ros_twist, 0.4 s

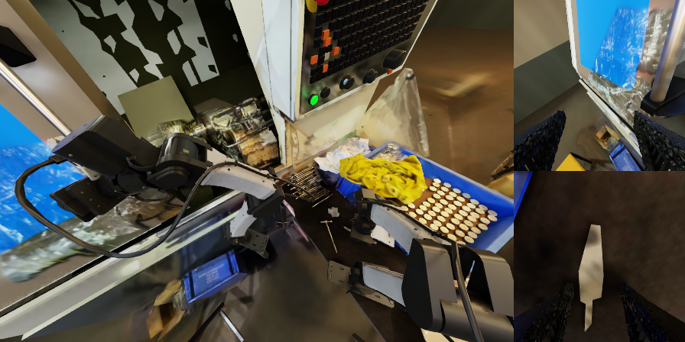R 170 -233 15, -5 -16 -99, -99 14 3, 54. L -94 424 530, -38 91 -19, 88 29 -38, 76. Camera -81 -3 733, 50 36 -79, 36 -91 -18

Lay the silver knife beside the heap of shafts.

right_twist: {linear: {x: -0.008, y: -0.001, z: 0.006}, angular: {x: 0.00, y: 0.01, z: -0.01}}
right_gripper: {position: 0.042}
left_twist: {linear: {x: 0.000, y: 0.001, z: -0.002}, angular: {x: -0.01, y: 0.00, z: 0.00}}
left_gripper: {position: 0.076}
